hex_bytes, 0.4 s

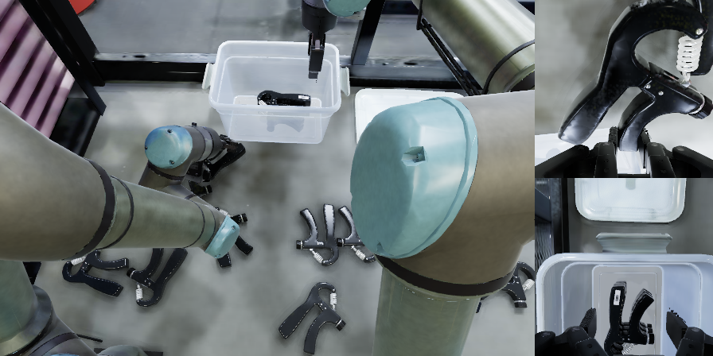R 96 563 612, 0 100 0, -7 0 -100, 73. L -140 722 506, 16 79 60, -96 0 26, 24. Camera 765, -2 88 48, 100 2 0

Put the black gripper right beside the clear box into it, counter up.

8008008008008008002B38317D6701800800800FFA
